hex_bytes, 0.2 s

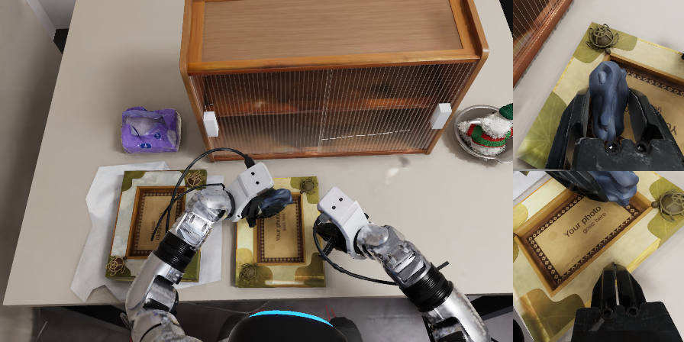R 70 821 283, -57 70 42, 60 1 80, 0. L -9 819 346, 74 59 31, 38 0 -92, 35. Camera 860, -5 89 45, 100 6 0

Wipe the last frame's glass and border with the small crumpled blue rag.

800800800800800800FFF7FB7FF7FA800800800FFF
